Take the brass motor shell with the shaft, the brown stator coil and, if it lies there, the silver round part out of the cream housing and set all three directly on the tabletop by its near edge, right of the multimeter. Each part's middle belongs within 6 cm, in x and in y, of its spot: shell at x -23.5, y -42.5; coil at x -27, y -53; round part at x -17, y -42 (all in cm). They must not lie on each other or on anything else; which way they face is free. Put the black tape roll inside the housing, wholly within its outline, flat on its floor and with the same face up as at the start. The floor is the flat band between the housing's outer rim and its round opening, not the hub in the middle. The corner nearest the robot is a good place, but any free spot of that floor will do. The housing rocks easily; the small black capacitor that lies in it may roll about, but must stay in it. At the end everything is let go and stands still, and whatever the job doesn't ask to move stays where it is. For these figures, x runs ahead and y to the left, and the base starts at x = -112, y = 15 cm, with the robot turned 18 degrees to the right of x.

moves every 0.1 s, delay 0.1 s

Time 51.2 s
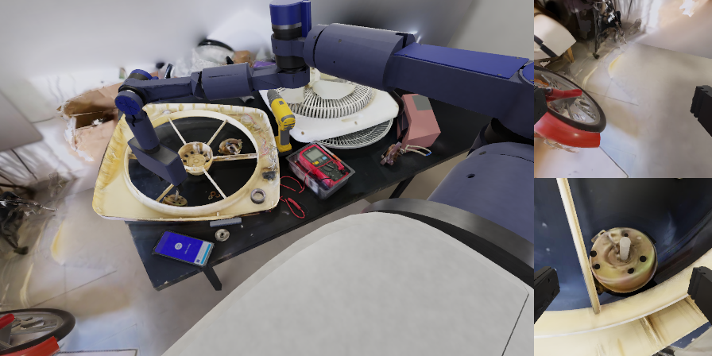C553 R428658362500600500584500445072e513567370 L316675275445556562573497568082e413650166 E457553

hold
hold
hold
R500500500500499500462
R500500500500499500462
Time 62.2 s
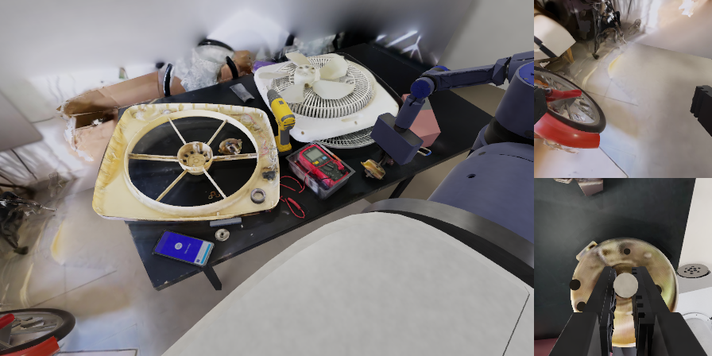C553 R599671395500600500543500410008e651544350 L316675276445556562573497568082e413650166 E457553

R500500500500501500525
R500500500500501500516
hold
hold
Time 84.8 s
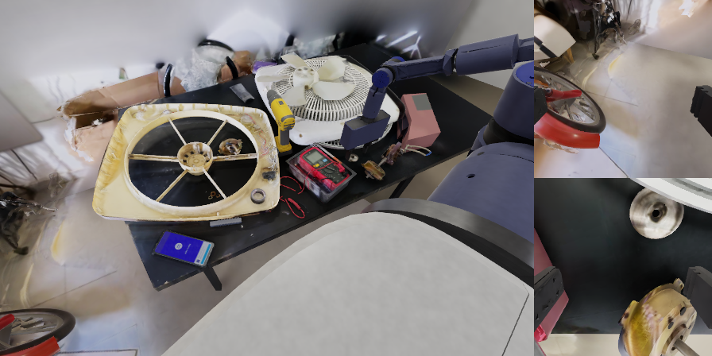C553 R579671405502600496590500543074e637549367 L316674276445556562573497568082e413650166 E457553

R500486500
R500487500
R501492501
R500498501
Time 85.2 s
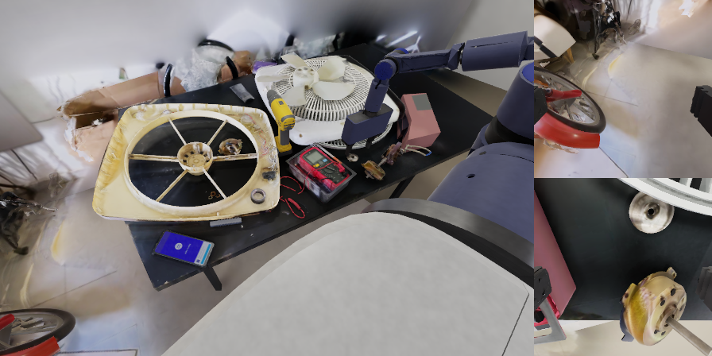C553 R579666405502600496590500543081e639549365 L316674276445556562573497568082e413650166 E457553

hold
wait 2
R503495501501500500500e505499494
R511480504504499502500e517496481
R520464507508499504500e531496463
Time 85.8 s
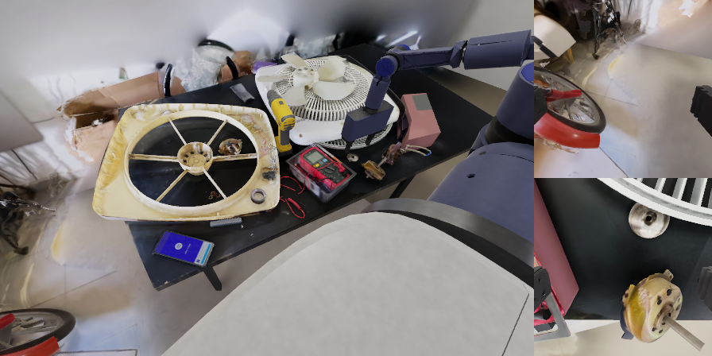C553 R579663407501600498590500544081e642549362 L316674276445556562573497568082e413650166 E457553

R527454505511500504500e539502447
R528451500512501506500e541513436
R527455493512501507500e538524429
R523464488512501506500e529533430
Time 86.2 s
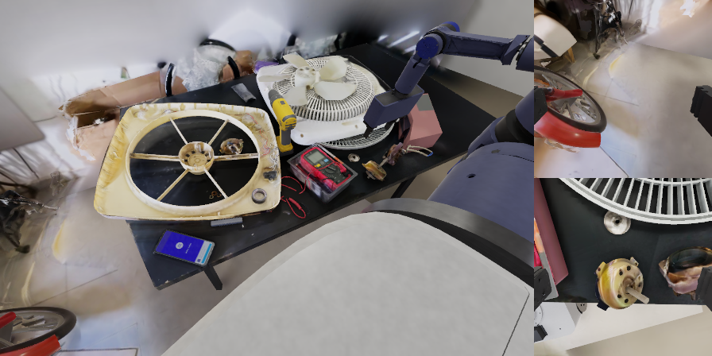C553 R591644406494599513590500544081e656551340 L316674276445556562573497568082e413649166 E457553

R517473486511502506500e519538438
R511482487508502505500e510534451
R505491491505501503500e504523471
R502497496e501509488
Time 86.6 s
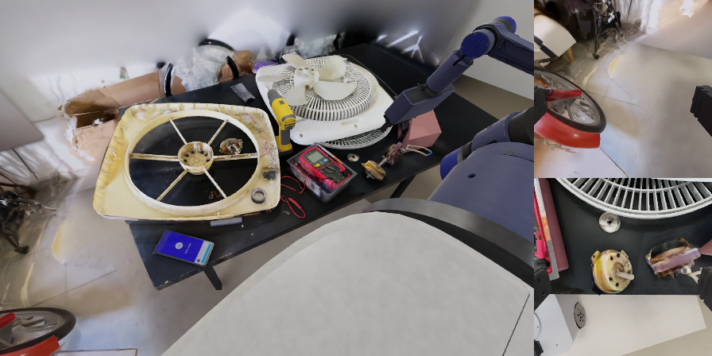C553 R597634400487596526590500543081e664564317 L316674276445556562573497568082e413649166 E457553

hold
hold
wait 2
R500501503500501500500e500496503
R501505509501504498500e499487511
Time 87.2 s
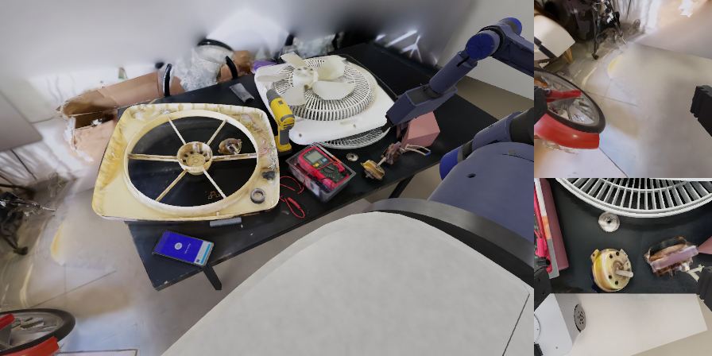C553 R597634400487595528590500543081e664565316 L316674276445556562573497568082e413649166 E457553

R502511517502507497500e497476521
R500517523502508496500e494468531
R496524525502509496500e489465542
R491532524502509497500e483467547
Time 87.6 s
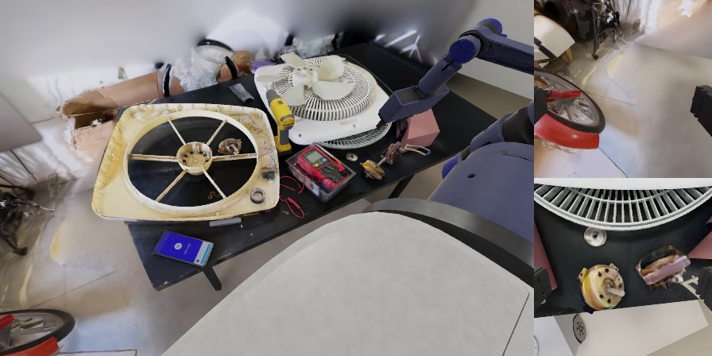C553 R597639408494595532595495532081e662556325 L316674276445556562573497568082e413649166 E457553

R486540519501508498500e477473551
R480548511500506500500e473480553
R477551502499504502500e472489548
R477552493498503503500e472498543
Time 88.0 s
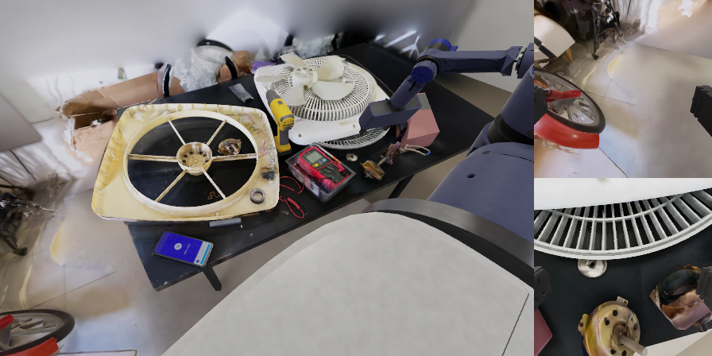C553 R590656416499594534598495519081e653545346 L316675276445556562573497568082e413650166 E457553

R480548488497503503500e475504535
R485538486497502503500e480506526
R491522490498501502500e489504514
R497509496e495502506
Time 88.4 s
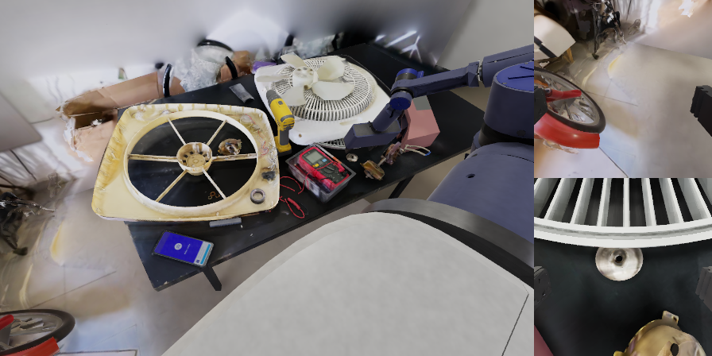C553 R583674412496595531599500515081e644546359 L316675275445556562573497568082e413650166 E457553

R499502499
hold
hold
hold
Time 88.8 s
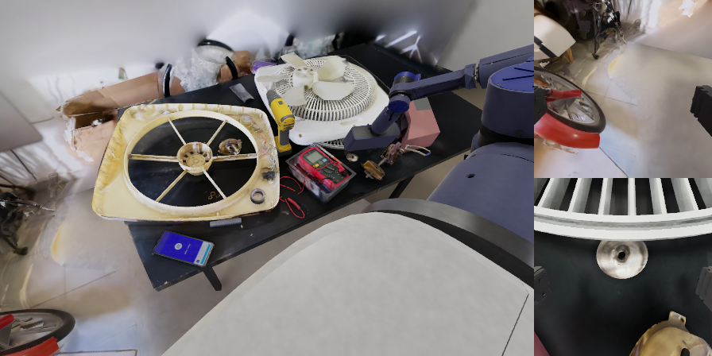C553 R583675411496595531599500515081e643546361 L316675276445556562573497568082e413650166 E457553

R499504502500500500477
R498508503500500500477
R498510503500500500488
R499510503
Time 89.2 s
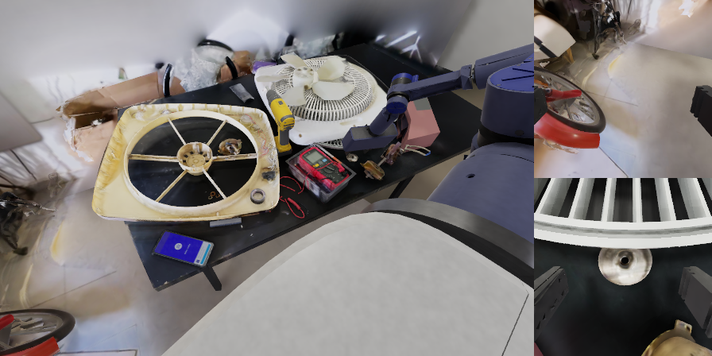C553 R582677413495595531599500515061e642547362 L316675276445556562573497568082e413650166 E457553

R499511503
R499513503
R499512503
R500510502
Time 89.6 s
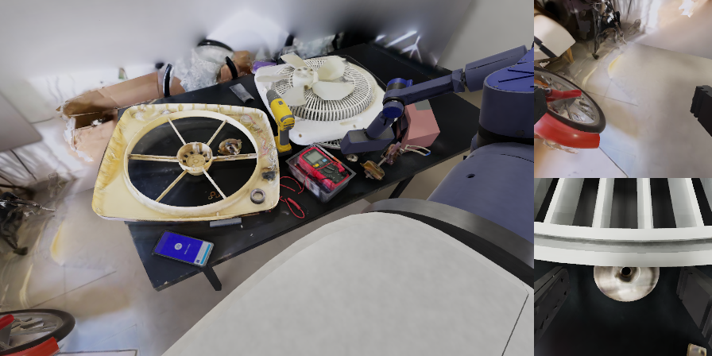C553 R582682414495595531599500515059e639549365 L316675276445556562573497568082e413650166 E457553

R500507502
R500506502
R499505501
R500504500
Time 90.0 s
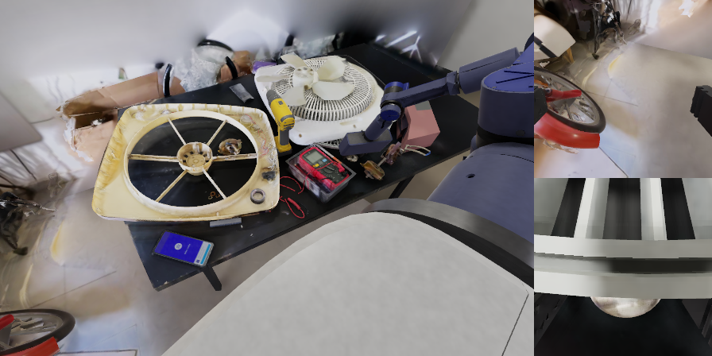C553 R581685415496595531599500515059e637550367 L316675276445556562573497568082e413650166 E457553

R500502500500500500460
R500501500500500500460
R501501500500500500460
R501500500500500500463
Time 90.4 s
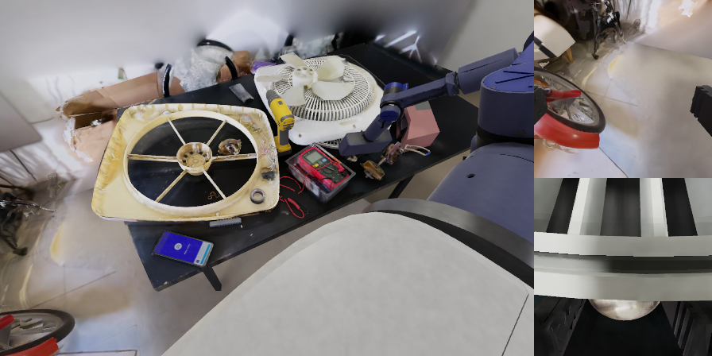C553 R581685415495595531599500515038e637550367 L316675276445556562573497568082e413650166 E457553

R500498500500500500463
R500499500500500500463
R500494497
R501489496
R502489495
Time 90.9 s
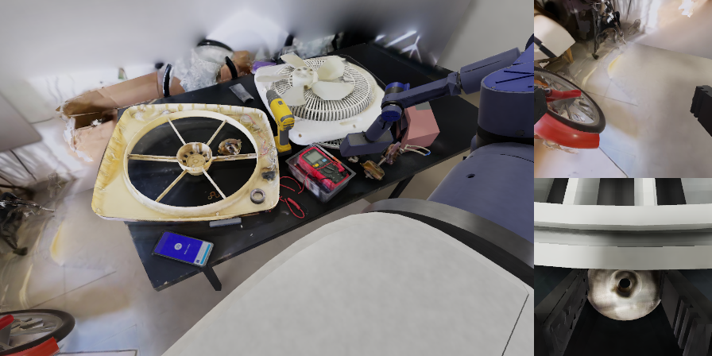C553 R582684414496595531599500515038e638550366 L316675276445556562573497568082e413650166 E457553

R501489494
R501489493
R502489493
R501494496
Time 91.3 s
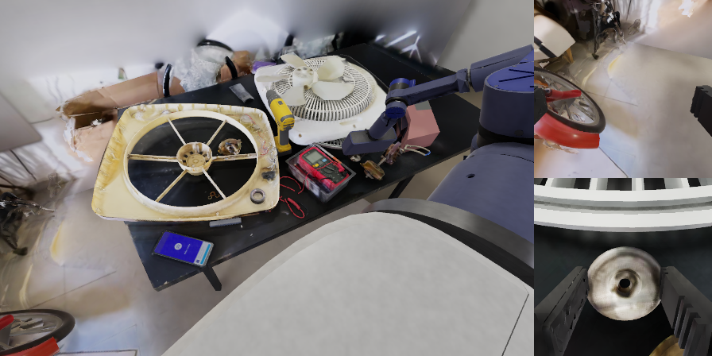C553 R582680411496595530599500514038e641548363 L316675276445556562573497568082e413650166 E457553

hold
hold
hold
R500505502497500499490
R499511505495500499490
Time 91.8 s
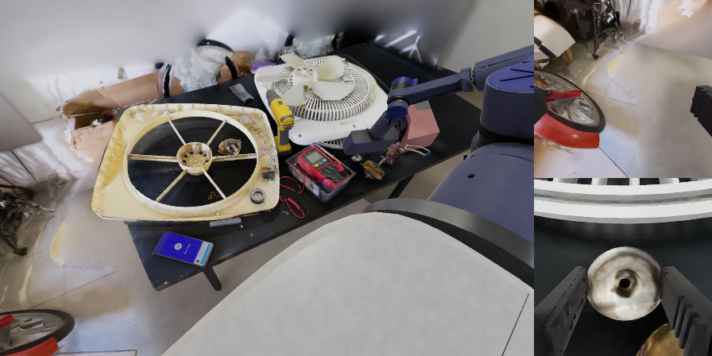C553 R583679410496595530599500515038e641547363 L316675276445556562573497568082e413650166 E457553

R499509505496500499490
R499507501
R500507500
R500506500
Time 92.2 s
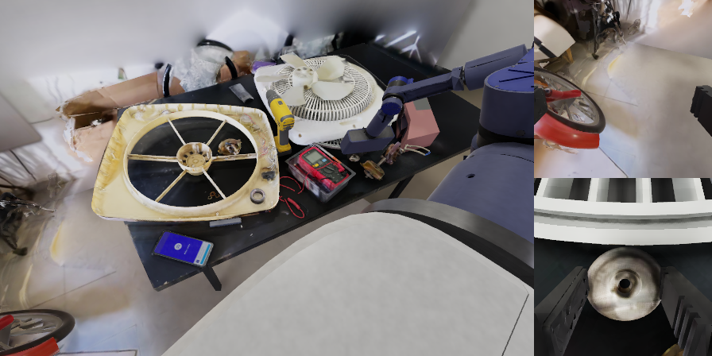C553 R582682412497597526599499515038e639549365 L316675276445556562573497568082e413650166 E457553

R500506499
R500505499
R500504500
R500502500500500500517
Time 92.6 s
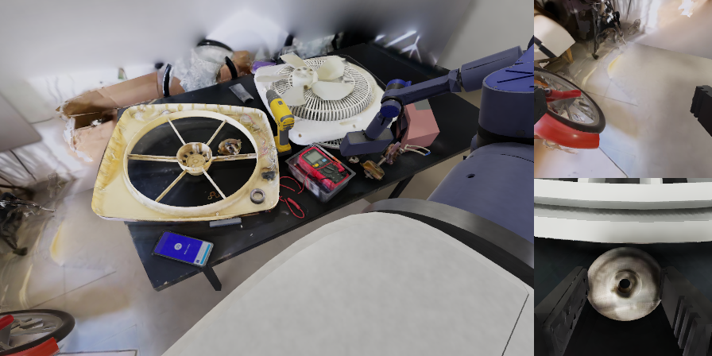C553 R582684412497597526599499515038e638550366 L316675276445556562573497568082e413650166 E457553

R500501500500500500517
R500501500500500500513
hold
hold
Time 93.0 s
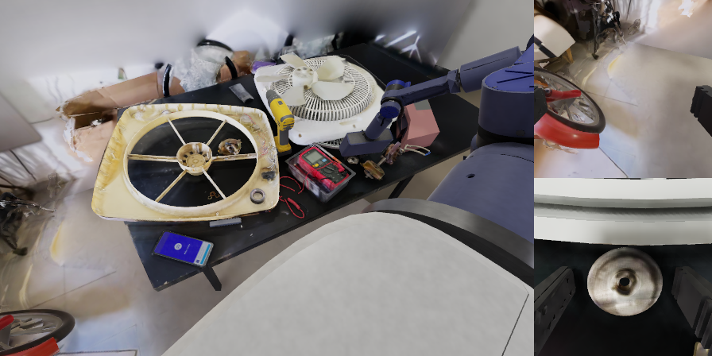C553 R582684412497597526599499515054e638550367 L316675276445556562573497568082e413650166 E457553

hold
R500494500
R500488500
R500488500
R500488500500500500528
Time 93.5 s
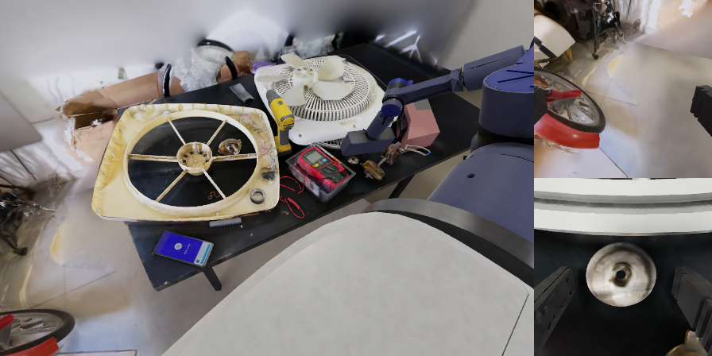C553 R583682411497597525599499515054e639549365 L316675276445556562573497568082e413650166 E457553

R500486501500500500528
R500486501500500501515
R500486500
R500488500
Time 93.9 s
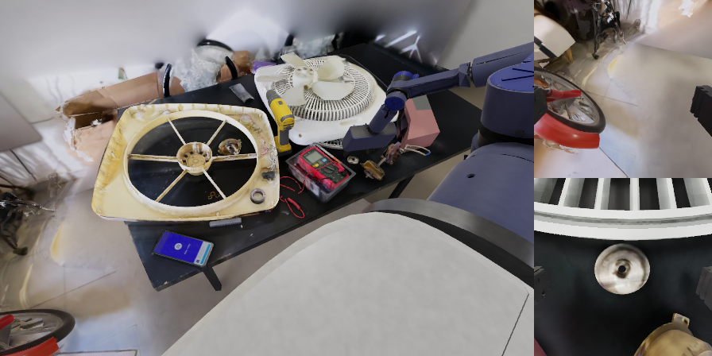C553 R583676411496597525599500515082e642547362 L316675276445556562573497568082e413650166 E457553

R499494501
R500498501
hold
hold
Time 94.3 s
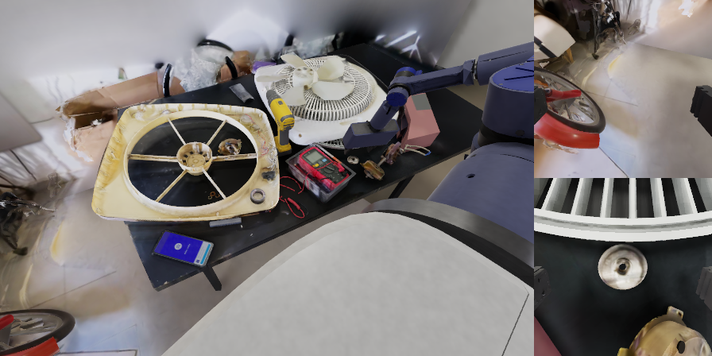C553 R583674412496597525599500515082e643546360 L316675276445556562573497568082e413650166 E457553

hold
R501495501e502499498
R506482505502500498500e508496490
R513466508503501498500e516495479
R517454507504501498500e524496467
R520448502504501499500e528501459
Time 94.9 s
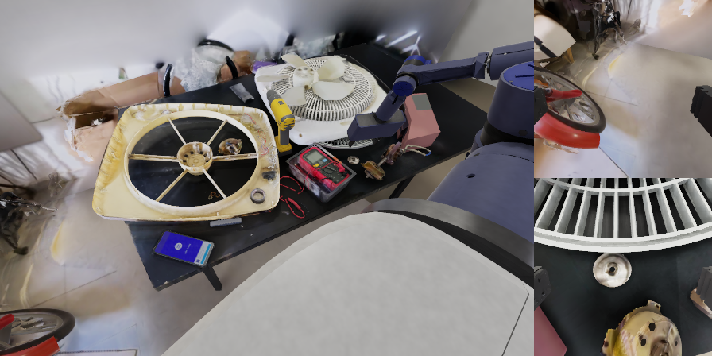C553 R587661414499596529599496515082e649546351 L316675276445556562573497568082e413650166 E457553

R522448495503502500500e529509452
R521452488502502500500e527519449
R516460481501501501500e523528451
R512468477500500503500e517533454
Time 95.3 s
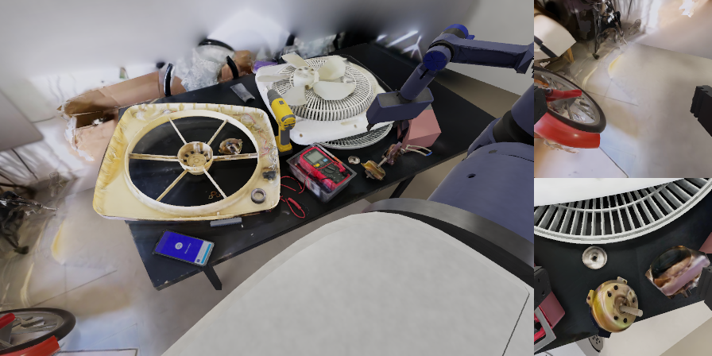C553 R595643410500595531599495514082e659550334 L316675276445556562573497568082e413649166 E457553

R508478478500499504500e512532461
R504485482500500503500e506528471
R501492489e502518485
R500497496e501507494
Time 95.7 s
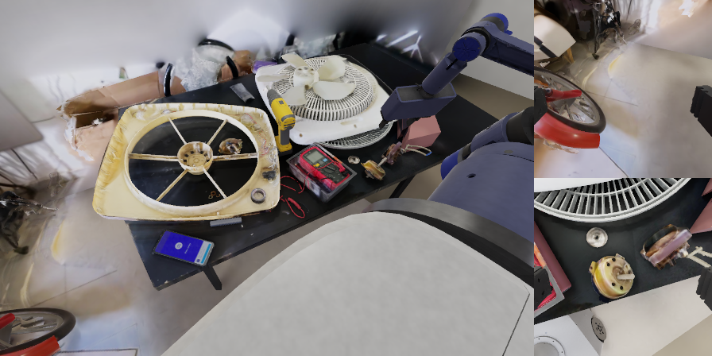C553 R598634401496595530599499514082e664562320 L316674276445556562573497568082e413649166 E457553

hold
hold
hold
hold
